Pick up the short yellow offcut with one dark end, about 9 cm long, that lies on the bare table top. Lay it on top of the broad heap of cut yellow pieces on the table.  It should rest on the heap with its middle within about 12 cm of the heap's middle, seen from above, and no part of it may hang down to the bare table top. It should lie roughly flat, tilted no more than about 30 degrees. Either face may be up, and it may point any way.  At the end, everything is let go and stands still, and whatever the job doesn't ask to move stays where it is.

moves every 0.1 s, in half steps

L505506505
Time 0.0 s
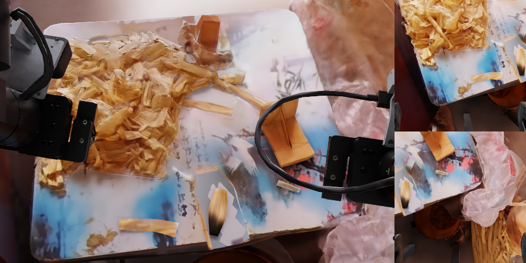C556 R554629319506588547599501484098 L455626334507587549599502483098

L515522520498500500500
L533548542496500499500
L559578567494498499500
L581604583496496499500
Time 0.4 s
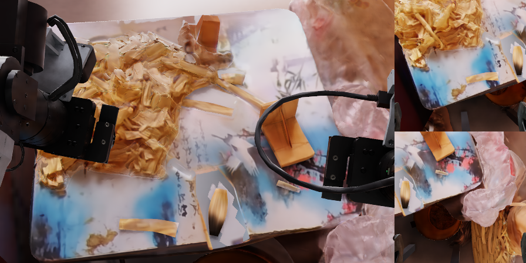C556 R554629319506588547599501484098 L462635338509590543598500479098

L601624586498492500500
L616636578504488500500
L631642564508486499500
L634646544512484499500
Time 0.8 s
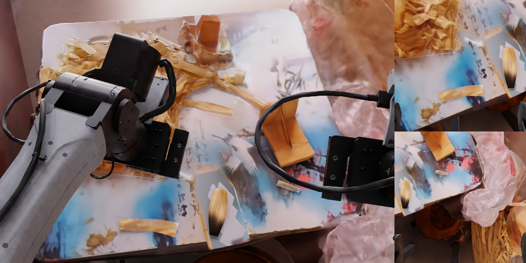C556 R554629319506588547599501484098 L483661344508593536597501476098

L632642522516484498500
L621632501520482496500
L603616489522482495500
L583594486521482493500
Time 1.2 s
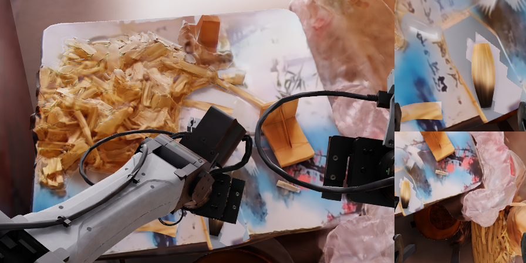C556 R554629319506588547599501484098 L502685339505593537597504477098

L559570489519484492500
L536542500517484492500
L517516510515486494500
L508502515512488497500
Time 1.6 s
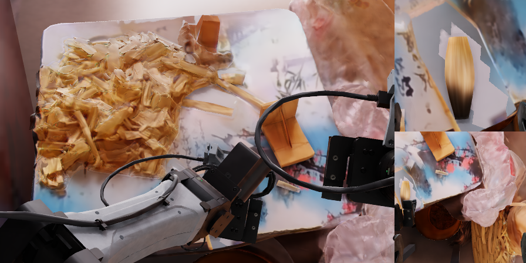C556 R554629319506588547599501484098 L508692336506590542598502481098

L500500514508492499500
L497504506504494501500
L497506504
L497506504
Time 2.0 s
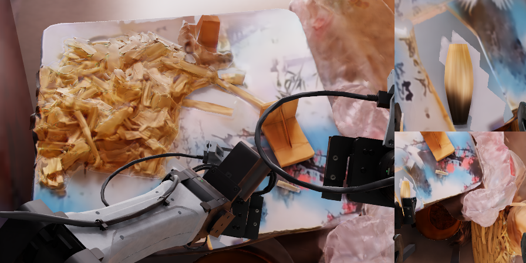C556 R554629319506588547599501484098 L509692337506589544599501483098

L496506502
L496506500
hold
hold
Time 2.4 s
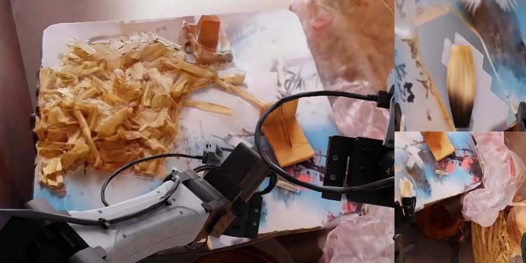C556 R554629319506588547599501484098 L508692338505589545599502484098

hold
hold
hold
L503514508500502500482
L506526515500502500482
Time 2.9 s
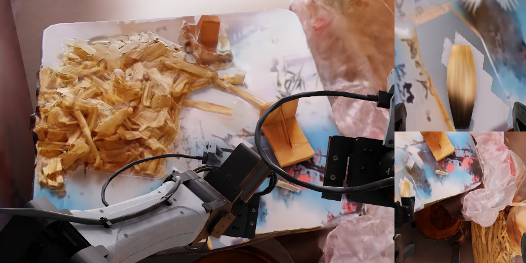C556 R554629319506588547599501484098 L508693338505589545599503484085

L506538519500502500472
L507540521500502500481
L507536521502502498490
L507532521
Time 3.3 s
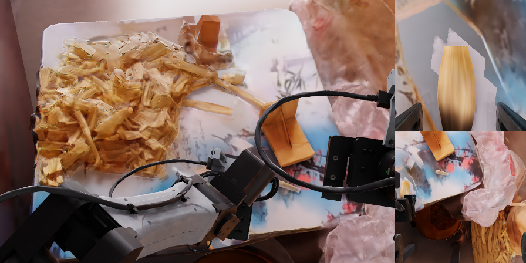C556 R554629319506588547599501484098 L510700340504590544599504484062

L504528518
L501526512
L495526505
L490526497494502503500
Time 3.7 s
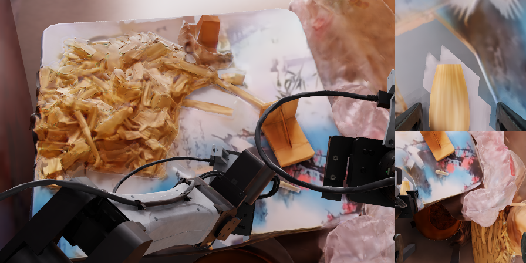C556 R554629319506588547599501484098 L512701343507587549599502484062

L487526492490502503500
L486526488488502503500
L486526486488502503500
L486526486488502503500
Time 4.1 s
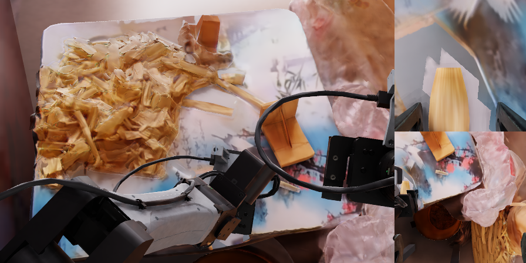C556 R554629319506588547599501484098 L512701343507587550599502484062

L484526486488502503463
L484526486488500503463
L488526481488502503481
L489524479488502503493
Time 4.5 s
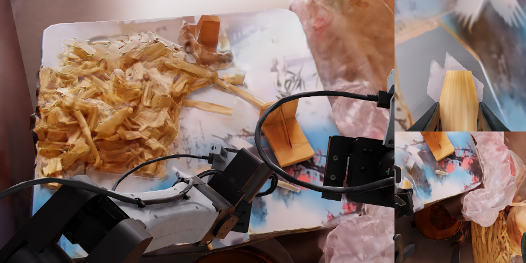C556 R554629319506588547599501484098 L511701344506586550599502485032

L489524479488502503493
L489524479488502503493
L489508479488502503490
L489492479488502503490
L487464479488502503504
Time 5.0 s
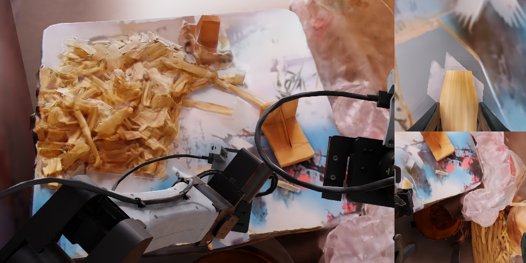C556 R554629319506588547599501484098 L511701344506587550599502485032

L485434480488502503500
L480406486492502501500
L484382500
L493394511505502495500
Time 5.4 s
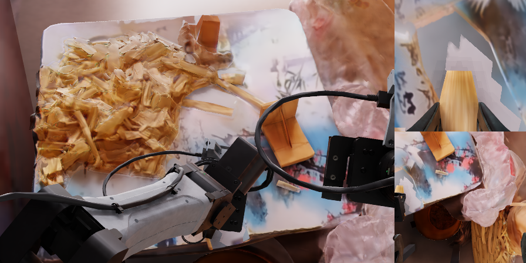C556 R554629319506588547599501484098 L507694341503590543599504484032

L501424510505502495500
L503454506504502498500
L505464505505502495500
L507462511507502495500
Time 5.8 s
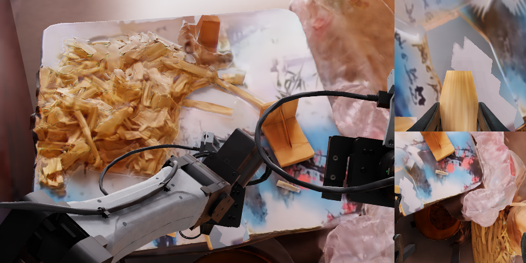C556 R554629319506588547599501484098 L506691340502591541599505484032

L510460513509502493500
L510460513509502493500
L510466513509500493500
L507478509505500495500
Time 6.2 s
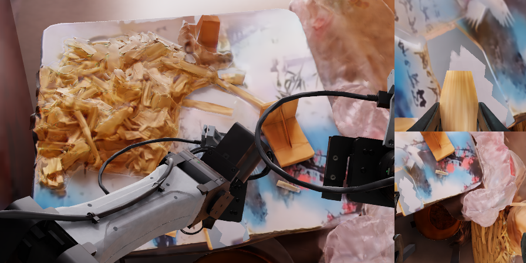C556 R554629319506588547599501484098 L507686341505589544599503483032

L502494504
hold
L498504500
L498504500
L500504500
L500504500
L500504500
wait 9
L485496512500498500500
L469490526500496500500
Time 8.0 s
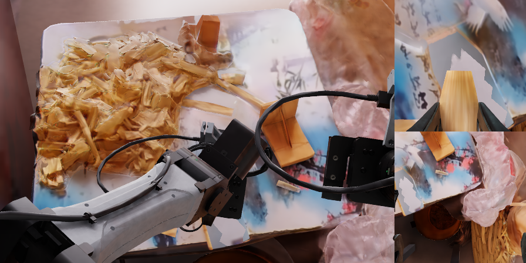C556 R554629319506588547599501484098 L506686343505589545599502484032

L451482544500494500500
L444474553500494500500
L448472551
L448478549500500502500
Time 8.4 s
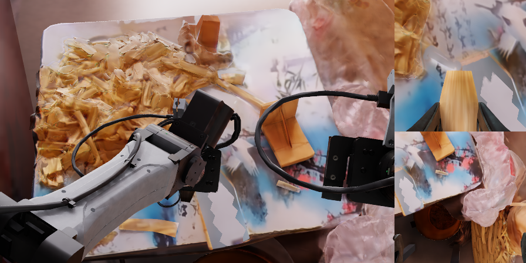C556 R554629319506588547599501484098 L496682352503589546600501490032

L447486545496500502500
L449490543
L447490547496500500500
L445490547498500500500
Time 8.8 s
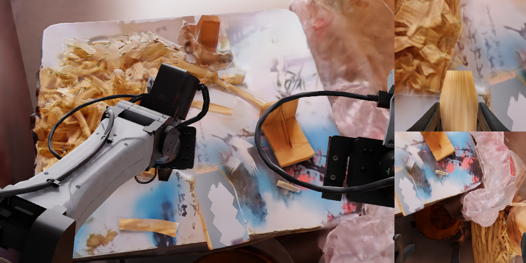C556 R554629319506588547599501484098 L486680361501589546600502494032

L449492545
L449494547498500500500
L448494551
L450496551498500500500
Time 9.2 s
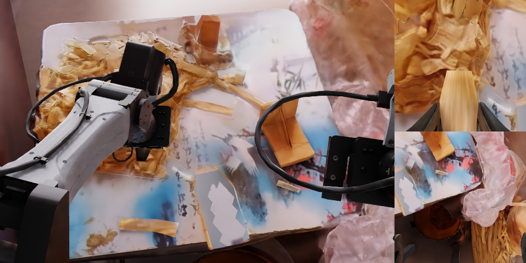C556 R554629319506588547599501484098 L476679369500589546600502497032

L448496551498500500500
L448498549498500500500
L452498548498500500500
L448500549498498500500
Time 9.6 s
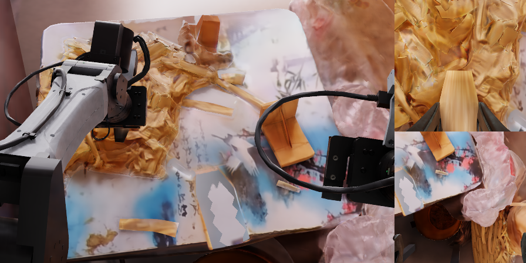C556 R554629319506588547599501484098 L466678378498589546600503500032

L446502551
L450502549498498498500
L448510549
L449518547496498499500
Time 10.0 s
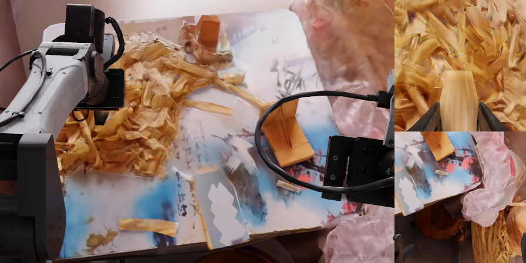C556 R554629319506588547599501484098 L455679388496589546600503504032

L464520537
L473528527498498498500
L480534521
L486534520
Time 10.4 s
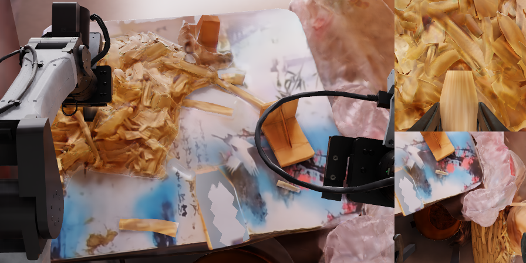C556 R554629319506588547599501484098 L450684391495590544600503506032

L489532524
L495522521
L500514518
L504510514
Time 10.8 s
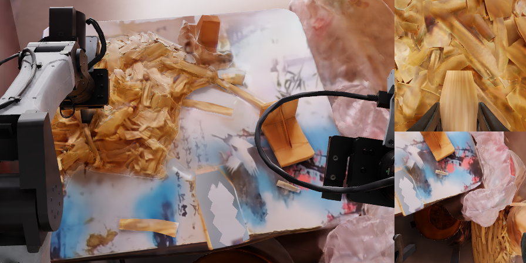C556 R554629319506588547599501484098 L448687393495590544600502506032

L503510510
L505510507500500498516
L505510505500500498516
L505510505500500498510
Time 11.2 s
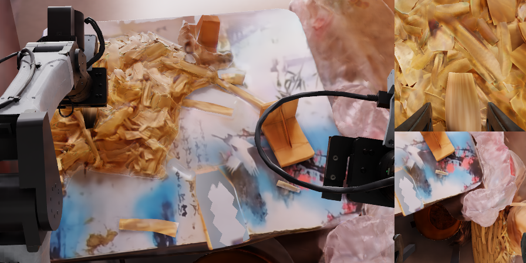C556 R554629319506588547599501484098 L447687394495589545600503506046

L510512503
L510510503
L506510503
L506496497498500498505
